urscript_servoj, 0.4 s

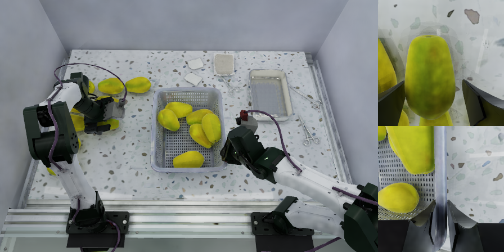R joints 44 63 33 -19 15 44, 222 -119 96, 65 26 -71, 2 -94 -33, 14. L joints 10 112 78 -55 20 102, 364 345 36, 9 -34 -94, -100 0 -9, 76. Camera -159 7 962, 49 0 -87, 1 -100 0
servoj([0.7671, 1.0917, 0.5830, -0.3310, 0.2674, 0.7599]) # right
rq_move(212) # right
servoj([0.1815, 1.9553, 1.3527, -0.9645, 0.3537, 1.7734]) # left
rq_move(28) # left

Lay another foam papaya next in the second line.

rq_move(255) # right
servoj([0.1712, 1.9055, 1.4075, -1.0611, 0.3533, 1.7507]) # left
rq_move(26) # left
